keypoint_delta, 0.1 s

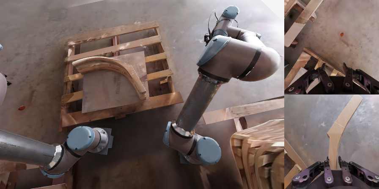R 488 792 741, 7 98 16, 79 5 -61, 36. L -883 654 394, -2 100 5, -68 -6 73, 67. Camera 1079, -5 92 39, 100 5 0

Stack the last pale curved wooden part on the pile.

R401455488541501480476499516 L500500500503500497497500504
